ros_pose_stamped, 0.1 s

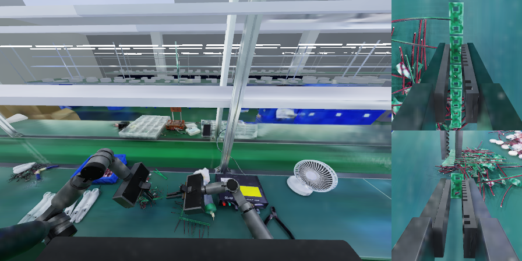R 417 135 78, 2 93 -35, 100 -2 0, 7. L 412 226 65, -2 -34 -94, -100 3 1, 8. Base. Camera 138 2 638, 84 1 -54, 1 -100 0
right_pose: {position: {x: 0.4168, y: 0.1355, z: 0.0784}, orientation: {x: -0.589, y: -0.575, z: -0.406, w: 0.397}}
right_gripper: {position: 0.0075}
left_pose: {position: {x: 0.4121, y: 0.2259, z: 0.0649}, orientation: {x: 0.686, y: -0.707, z: 0.118, w: 0.125}}
left_gripper: {position: 0.0077}
base: {forward: 0.0000, left: 0.0000, turn_left: 0.000}

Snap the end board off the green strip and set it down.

right_pose: {position: {x: 0.4458, y: 0.1357, z: 0.0646}, orientation: {x: -0.615, y: -0.592, z: -0.375, w: 0.362}}
right_gripper: {position: 0.0000}
left_pose: {position: {x: 0.4122, y: 0.2258, z: 0.0650}, orientation: {x: 0.686, y: -0.707, z: 0.118, w: 0.125}}
left_gripper: {position: 0.0000}
base: {forward: 0.0000, left: 0.0000, turn_left: -0.001}
